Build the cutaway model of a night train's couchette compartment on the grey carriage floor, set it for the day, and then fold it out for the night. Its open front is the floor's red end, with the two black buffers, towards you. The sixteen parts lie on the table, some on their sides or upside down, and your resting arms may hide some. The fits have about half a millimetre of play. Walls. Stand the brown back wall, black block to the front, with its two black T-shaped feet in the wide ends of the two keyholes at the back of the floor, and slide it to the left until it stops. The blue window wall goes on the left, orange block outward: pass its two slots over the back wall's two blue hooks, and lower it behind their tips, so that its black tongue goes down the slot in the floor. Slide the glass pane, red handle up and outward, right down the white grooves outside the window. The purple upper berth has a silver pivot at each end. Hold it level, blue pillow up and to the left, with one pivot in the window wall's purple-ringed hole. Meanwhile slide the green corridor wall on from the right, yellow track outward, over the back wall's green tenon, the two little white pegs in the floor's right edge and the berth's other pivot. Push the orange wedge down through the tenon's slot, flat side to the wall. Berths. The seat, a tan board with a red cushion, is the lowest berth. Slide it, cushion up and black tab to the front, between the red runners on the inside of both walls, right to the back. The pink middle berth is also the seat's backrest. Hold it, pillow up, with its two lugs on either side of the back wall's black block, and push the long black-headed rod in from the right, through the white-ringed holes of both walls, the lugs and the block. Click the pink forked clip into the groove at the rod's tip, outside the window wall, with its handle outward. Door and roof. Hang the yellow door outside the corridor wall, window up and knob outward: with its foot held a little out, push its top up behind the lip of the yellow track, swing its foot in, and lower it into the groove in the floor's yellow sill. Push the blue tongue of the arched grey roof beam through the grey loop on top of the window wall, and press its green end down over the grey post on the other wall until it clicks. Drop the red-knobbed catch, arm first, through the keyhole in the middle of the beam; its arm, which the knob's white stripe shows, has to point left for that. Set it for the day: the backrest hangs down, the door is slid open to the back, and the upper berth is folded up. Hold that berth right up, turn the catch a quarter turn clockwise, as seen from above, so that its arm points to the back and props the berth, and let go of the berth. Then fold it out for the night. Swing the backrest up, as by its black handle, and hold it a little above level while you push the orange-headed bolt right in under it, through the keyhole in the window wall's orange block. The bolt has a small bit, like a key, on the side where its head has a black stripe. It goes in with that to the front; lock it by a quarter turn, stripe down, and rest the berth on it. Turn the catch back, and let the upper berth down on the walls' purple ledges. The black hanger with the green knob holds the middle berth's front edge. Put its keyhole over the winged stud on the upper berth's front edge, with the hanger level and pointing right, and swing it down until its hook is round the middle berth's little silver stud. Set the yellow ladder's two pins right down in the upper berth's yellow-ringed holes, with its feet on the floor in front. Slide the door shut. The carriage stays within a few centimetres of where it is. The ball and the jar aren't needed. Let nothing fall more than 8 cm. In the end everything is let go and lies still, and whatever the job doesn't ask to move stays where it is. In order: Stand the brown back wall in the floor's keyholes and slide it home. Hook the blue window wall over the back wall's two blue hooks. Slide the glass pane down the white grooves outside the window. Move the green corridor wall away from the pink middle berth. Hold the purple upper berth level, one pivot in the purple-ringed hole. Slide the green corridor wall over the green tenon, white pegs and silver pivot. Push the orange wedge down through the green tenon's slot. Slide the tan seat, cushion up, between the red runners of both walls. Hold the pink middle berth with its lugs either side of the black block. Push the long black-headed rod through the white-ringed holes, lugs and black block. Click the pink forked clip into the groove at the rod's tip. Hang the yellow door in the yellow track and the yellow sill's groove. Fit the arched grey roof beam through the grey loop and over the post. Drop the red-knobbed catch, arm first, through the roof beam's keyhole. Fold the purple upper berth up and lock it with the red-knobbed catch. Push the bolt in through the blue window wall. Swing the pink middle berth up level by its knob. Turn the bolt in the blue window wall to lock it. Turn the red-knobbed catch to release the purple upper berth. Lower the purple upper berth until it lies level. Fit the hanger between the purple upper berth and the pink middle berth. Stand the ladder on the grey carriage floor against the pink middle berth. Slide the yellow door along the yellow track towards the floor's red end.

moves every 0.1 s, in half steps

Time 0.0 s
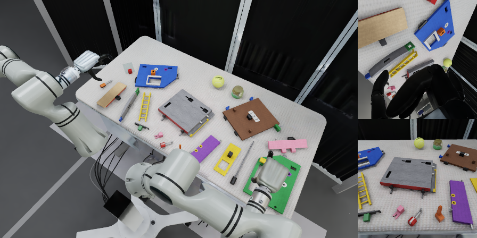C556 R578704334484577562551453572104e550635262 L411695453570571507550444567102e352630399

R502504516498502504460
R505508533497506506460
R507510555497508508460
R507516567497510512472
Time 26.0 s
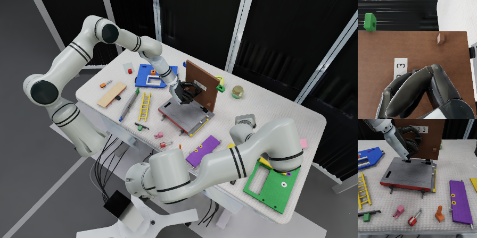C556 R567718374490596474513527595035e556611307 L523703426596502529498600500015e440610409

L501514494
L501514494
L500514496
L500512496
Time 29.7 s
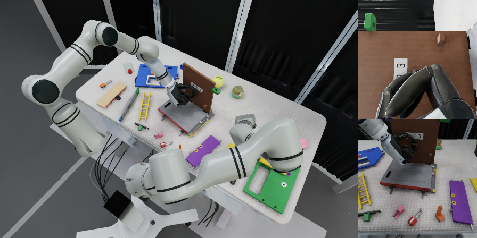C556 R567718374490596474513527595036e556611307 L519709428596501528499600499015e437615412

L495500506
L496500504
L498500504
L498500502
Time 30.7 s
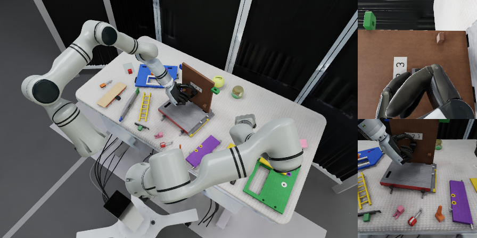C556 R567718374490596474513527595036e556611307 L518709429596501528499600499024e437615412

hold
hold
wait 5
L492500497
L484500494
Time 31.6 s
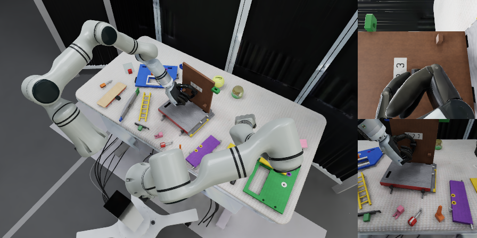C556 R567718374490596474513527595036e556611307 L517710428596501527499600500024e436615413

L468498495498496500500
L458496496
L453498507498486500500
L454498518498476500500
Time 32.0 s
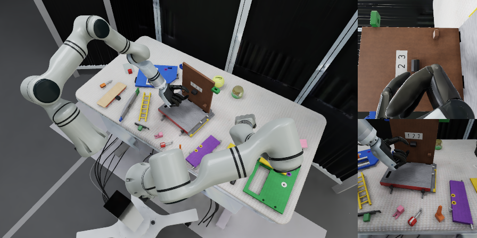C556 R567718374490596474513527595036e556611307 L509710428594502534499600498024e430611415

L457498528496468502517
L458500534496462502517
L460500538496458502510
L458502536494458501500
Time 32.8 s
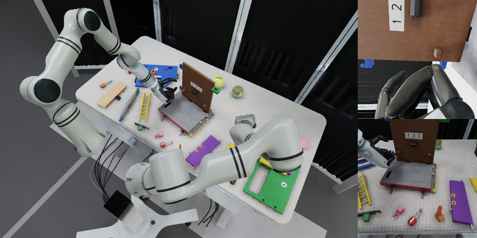C556 R567718374490596474513527595036e556611307 L495711445562510578500599488037e426606416

L500494564492466501500
L498498560492468501500
L493502552492468499500
L488504543492468497500
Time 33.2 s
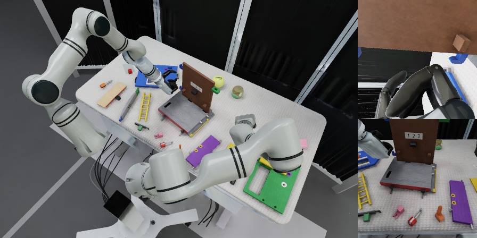C556 R567718374490596474513527595036e556611307 L494710457541515590504598482037e434606412

L482508536492466497500
L480508536494464495500
L478508536494464495500
L478508538492462495500
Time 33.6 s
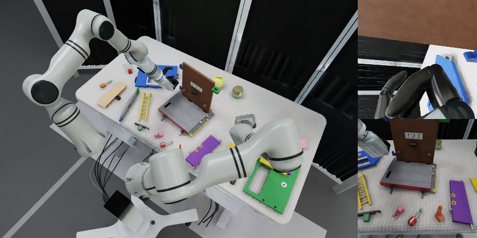C556 R567718374490596474513527595036e556611307 L490712465516519597513597479037e437607410

L478506536494464495500
L479506530494466495500
L471504529495464493500
L469500527497464492500
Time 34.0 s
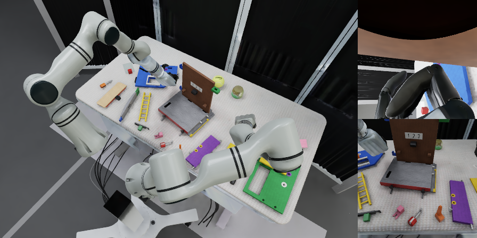C556 R567718374490596474513527595036e556611307 L484713471491523597524595479037e441609408

L463498526497462492500
L464498522497460492500
L464498522497462492500
L466496523497464492500
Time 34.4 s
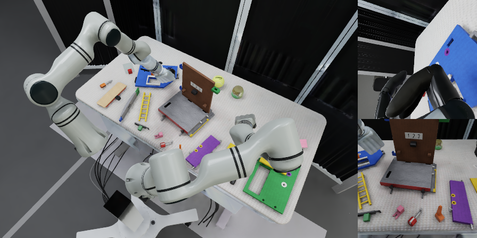C556 R567718374490596474513527595036e556611307 L477713476465528589535592485037e442609407

L464496520499462492500
L468496515499464490500
L469498513499464488500
L466498515499462488500
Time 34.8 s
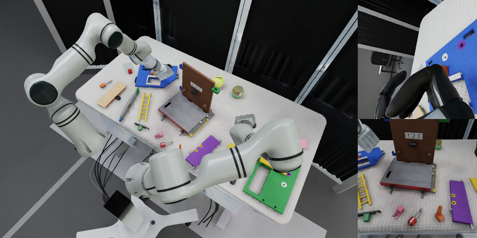C556 R567718374490596474513527595036e556611307 L470713479445533577545589495037e444610405

L469496513499462486500
L471496513499464488500
L471500509500464484500
L475498510501466486500e487502513
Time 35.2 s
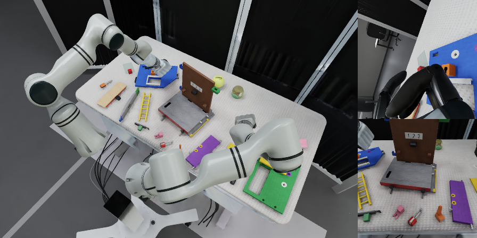C556 R567718374490596474513527595036e556611307 L464712481430539560554584507037e444611405

L475500506502464484500
L475498506502462482500
L479496506504468482500
L480498504504468482500e482502516
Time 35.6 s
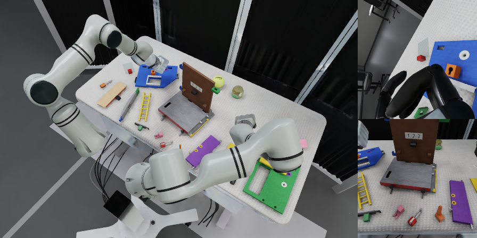C556 R567718374490596474513527595036e556611307 L459713481423549540561576523037e442612408

L481496506504470484500
L483500504502466480500
L487498505504468480500
L487498505506468480500
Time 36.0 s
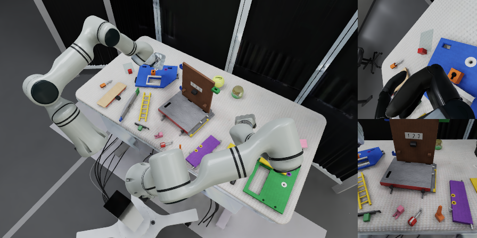C556 R567718374490596474513527595036e556611307 L456713482423560522563566540037e440613409

L490500503504468480500
L490502503504470480500
L494504501504470478500
L496502504506472479500
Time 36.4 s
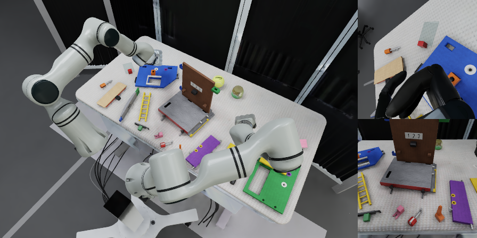C556 R567718374490596474513527595036e556611307 L454714482430571507562555556037e439614410

L498502502506470477500
L498502504506472479500
L502504502506472479500
L502504502506472477500
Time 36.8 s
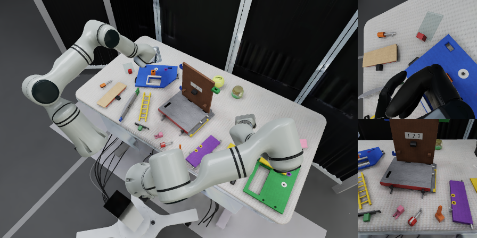C556 R567718374490596474513527595036e556611307 L454714482443582497556542571037e439616411

L504504504507472475500
L505504507508474477500
L508506505508474477500
L508508505507474475500
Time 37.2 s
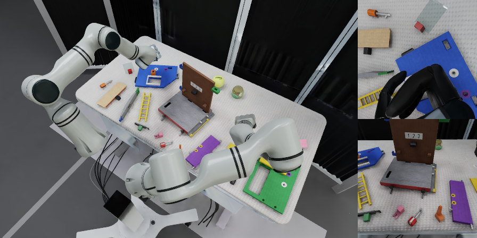C556 R567718374490596474513527595036e556611307 L456716483461592491547528584037e439619411

L507506507507474473500
L509504507509476475500
L511508507509478475500
L513510507509476473500
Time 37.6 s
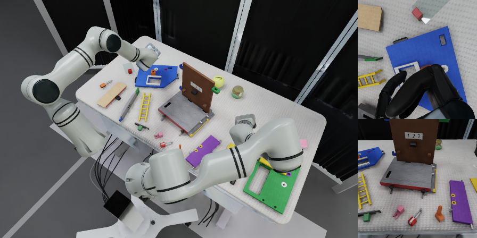C556 R567718374490596474513527595036e556611307 L458717485485599492533512594037e439622411

L511510509509476473500
L513510509509478473500
L511516507508480477500
L512520505508484481500
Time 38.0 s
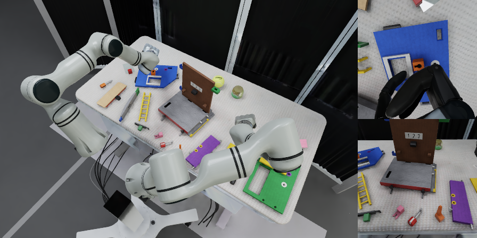C556 R567718374490596474513527595036e556611307 L461719487503600497521502598037e439627411

L508516501505490486500
L504514500503496494500
L502512502500498496500
L502516500500498498500
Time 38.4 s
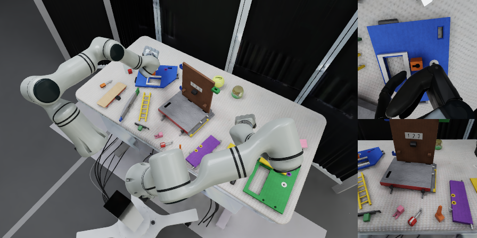C556 R567718374490596474513527595036e556611307 L461722487508600499518500598037e440631410

L504516500500498498500
L504512498
L502508498
L502508500
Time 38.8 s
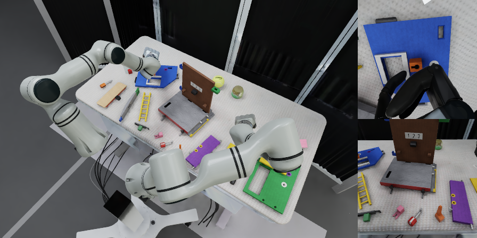C556 R567718374490596474513527595036e556611307 L462724487508600499517499599038e440633410

L500506500
hold
hold
hold
L502514498
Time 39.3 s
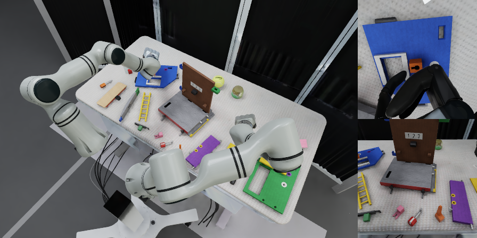C556 R567718374490596474513527595036e556611307 L462725487508600499517499599038e440635410

L504526496
L503526494
L502522496
L502518498
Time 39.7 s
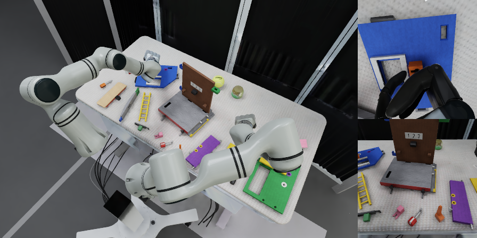C556 R567718374490596474513527595036e556611307 L462729487508600499517499599038e440639408

L502520496
L502518496
L502516498
L502516498500498498500
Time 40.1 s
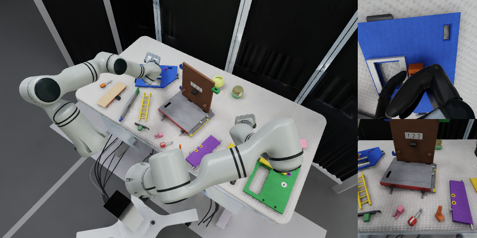C556 R567718374490596474513527595036e556611307 L463733487508600499517499599038e440643407

L502512496
L502508496
hold
hold
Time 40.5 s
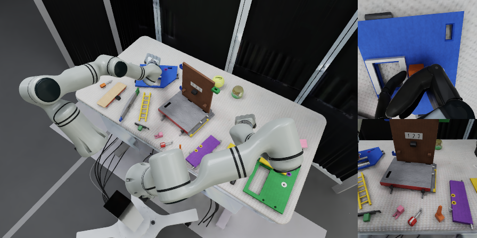C556 R567718374490596474513527595036e556611307 L463734487509600500516499599038e440645406

L500502500500500500460
L500502500500500500460
L500500498498500500481
L500502498498500500480
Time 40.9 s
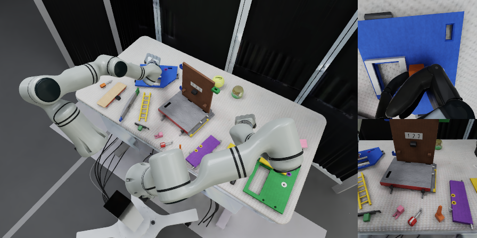C556 R567718374490596474513527595036e556611307 L463734487509600499516499599025e440645406

L500502498500500500480
hold
hold
hold
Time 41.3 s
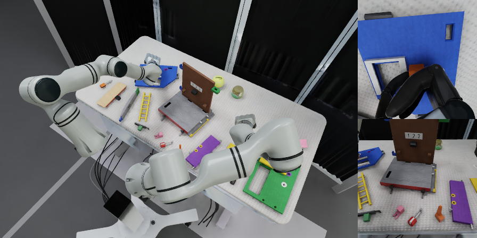C556 R567718374490596474513527595036e556611307 L463734487509600500516499599025e440644406

hold
L500492500
L500480500
L504458500498502498490
L505436507498504496490
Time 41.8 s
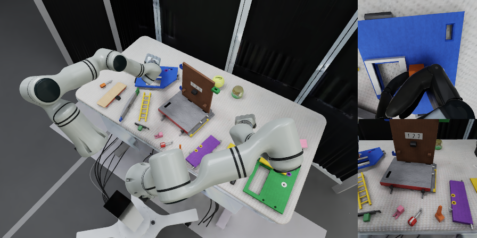C556 R567718374490596474513527595036e556611307 L464731484510599496517502598025e439638409

L515420514497510490490
L523422508491516485490
L530424505486522480490
L534424505484522476490
